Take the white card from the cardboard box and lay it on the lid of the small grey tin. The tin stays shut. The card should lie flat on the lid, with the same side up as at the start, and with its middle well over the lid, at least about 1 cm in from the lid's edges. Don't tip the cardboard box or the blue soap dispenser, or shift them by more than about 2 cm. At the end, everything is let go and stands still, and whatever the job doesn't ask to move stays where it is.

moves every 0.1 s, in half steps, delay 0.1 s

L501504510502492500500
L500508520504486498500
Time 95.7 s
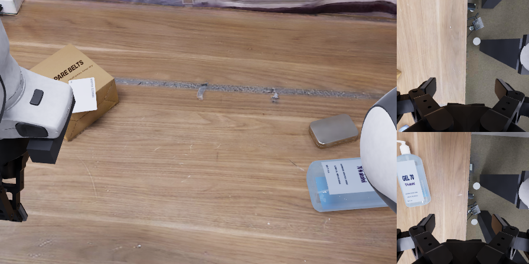C554 R566646324500600497494497400085e558559208 L441649333500600495491495401085e433559218

L501516540506470496500
L501524556507458493500
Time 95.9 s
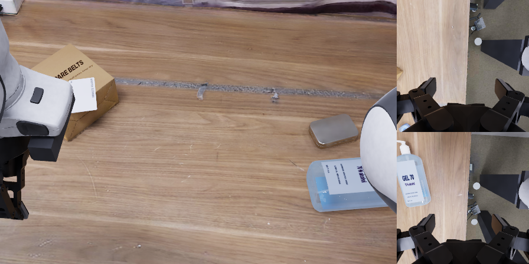C554 R566646324500600497494497400085e558559208 L442649334500600497494497400085e433559219

L500536574509446491500
L501542586509438491500
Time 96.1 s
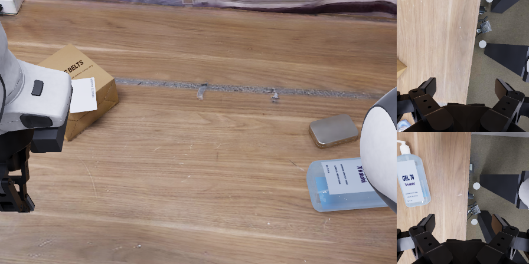C554 R566646324500600497494497400085e558559208 L442650338502600500504500400085e434558221

L502546594509432491500
L502548600509430491500
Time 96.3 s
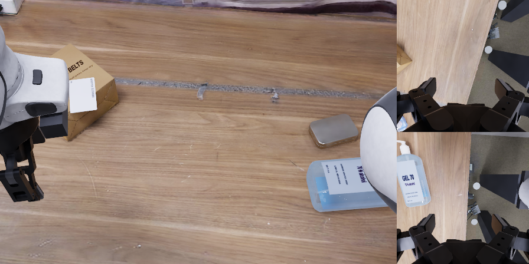C554 R566646324500600497494497400085e558559208 L441652343504600504519504402085e435557225

L502548602509428489500
L502548602511428489500
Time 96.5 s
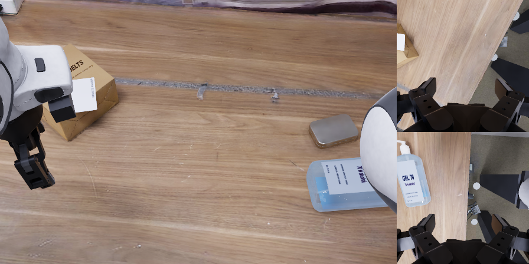C554 R566646324500600497494497400085e558559208 L441655350505599509536507407085e436555231

L502550602511428489500
L502550602511428489500
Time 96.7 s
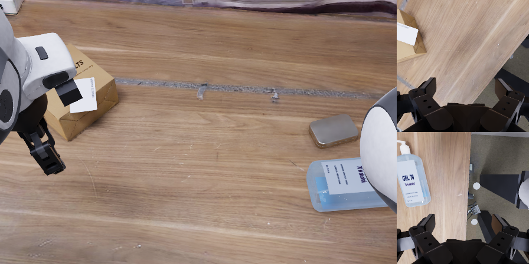C554 R566646324500600497494497400085e558559208 L441657357506599514552509415085e437553237

L502552600511428489500
L502552602511428487500
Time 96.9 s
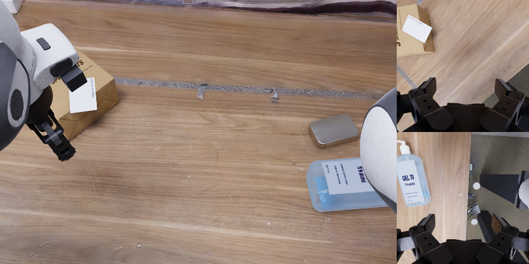C554 R566646324500600497494497400085e558559208 L441660364505598519567511426085e438552243

L502554602511428487500
L502556602511428487500
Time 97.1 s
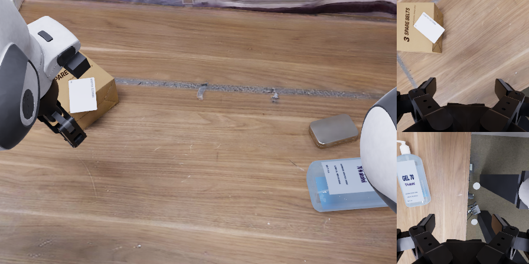C554 R566646324500600497494497400085e558559208 L441663370504597523579511440085e439552250

L500558602511428489500
L498562600513430489500
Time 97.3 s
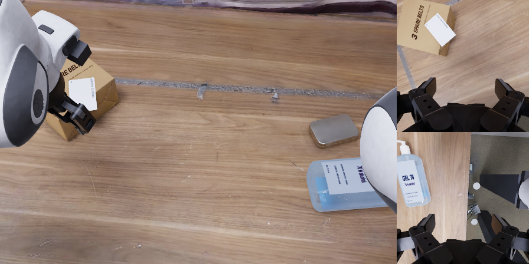C554 R566646324500600497494497400085e558559208 L442666377502596528589510456085e439552257

L498564600513430489500
L498566600513430489500
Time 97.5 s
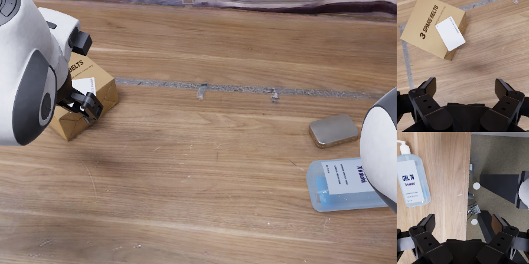C554 R566646324500600497494497400085e558559208 L441670383499595531596510473085e438553265

L500564594513434489500
L499562590513438489500
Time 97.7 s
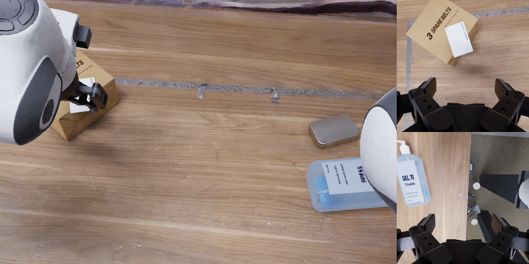C554 R566646324500600497494497400085e558559208 L441673389495594534599509490085e437554272

L499560582511450489500
L498560576507462491500
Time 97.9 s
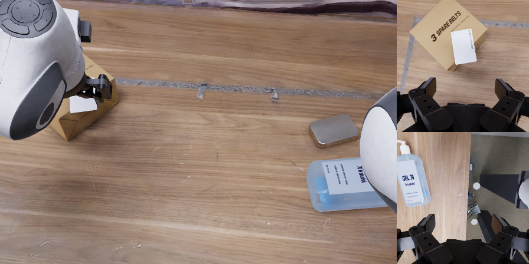C554 R566646324500600497494497400085e558559208 L441677395491593537600507505085e435556279

L501554566503476494500
L503550556502488496500
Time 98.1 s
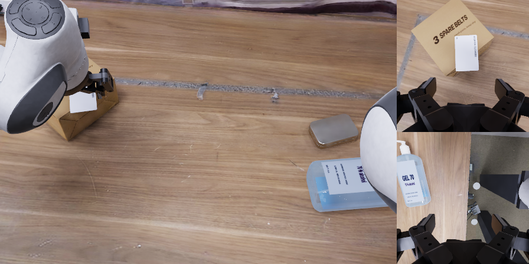C554 R566646324500600497494497400085e558559208 L440681400489592537599505516085e434559286

L504538544502494498500
L503530532
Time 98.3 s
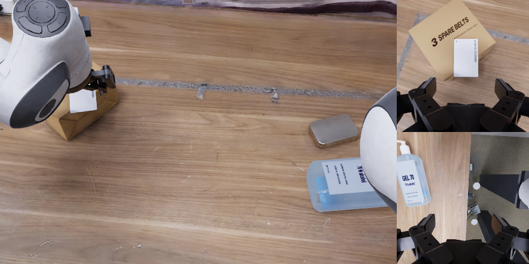C554 R566646324500600497494497400085e558559208 L440683403489592537598504518085e434560289

L502522522
L503516516
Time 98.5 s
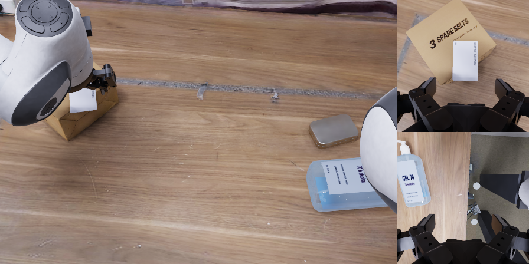C554 R566646324500600497494497400085e558559208 L440684404489592537598504518085e433561291

L503512512
L503510510
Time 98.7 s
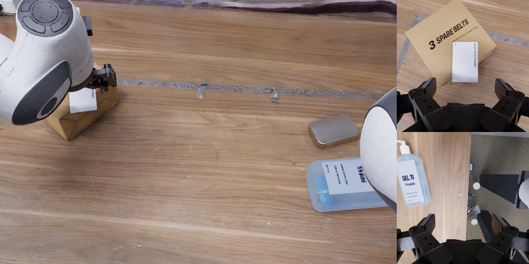C554 R566646324500600497494497400085e558559208 L440685405489592537598504518085e433561291

L503510508
L503512508
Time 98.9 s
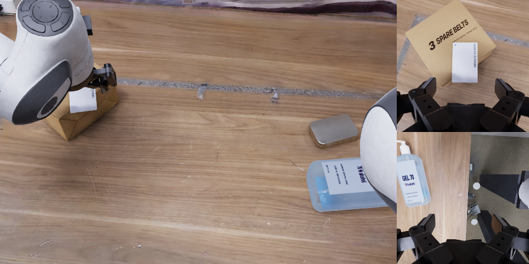C554 R566646324500600497494497400085e558559208 L440685405489592537598504518085e433562292

L502512506
L502510506
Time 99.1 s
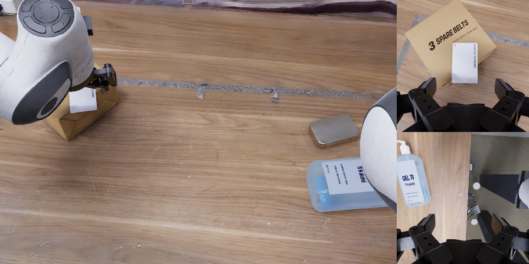C554 R566646324500600497494497400085e558559208 L440685405489592537598504519085e433562292

L500506504
hold
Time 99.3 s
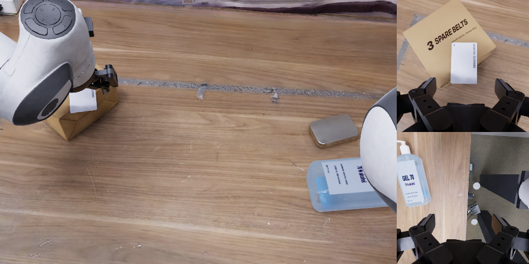C554 R566646324500600497494497400085e558559208 L441686406489592537598504519085e433562293

hold
L500496500
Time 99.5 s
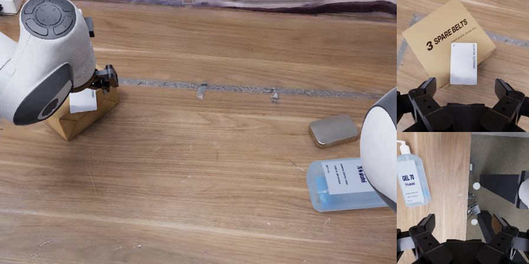C554 R566646324500600497494497400085e558559208 L441687406489592537598504519085e433563293

L500496498
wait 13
L500500496
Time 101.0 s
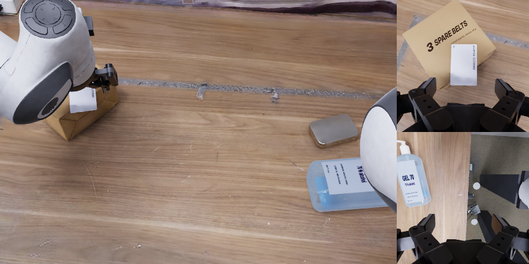C554 R566646324500600497494497400085e558559208 L440686406489592538598504519085e433563293

L500502496
L500502496
hold
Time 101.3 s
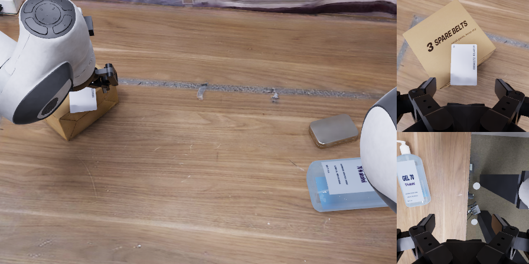C554 R566646324500600497494497400085e558559208 L440686406489592538598504519085e433562293

hold
L497506506
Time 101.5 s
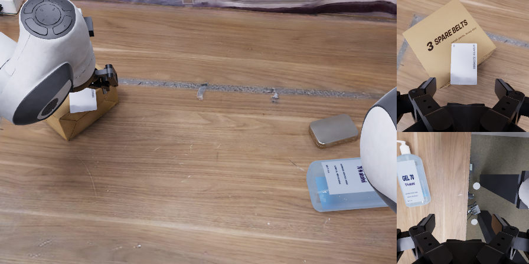C554 R566646324500600497494497400085e558559208 L440686406489592538598504519085e433563293

L495512516
L490524529
L487536541
L486550551
L487560557
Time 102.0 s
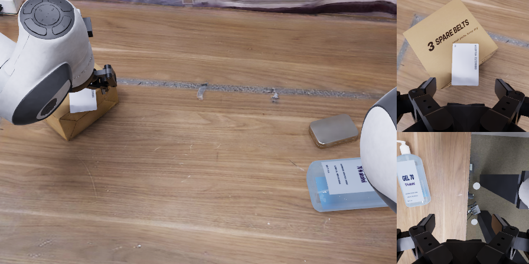C554 R566646324500600497494497400085e558559208 L439687407489592537598504519085e433563294

L492562553
L496558548
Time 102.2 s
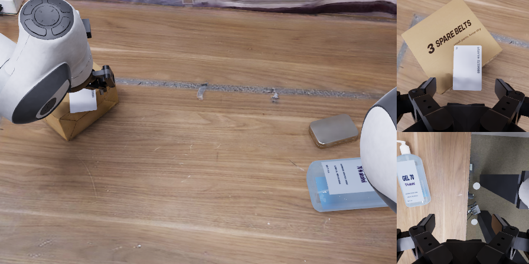C554 R566646324500600497494497400085e558559208 L438690409489592537598504519085e433565297

L499548540
L501536534
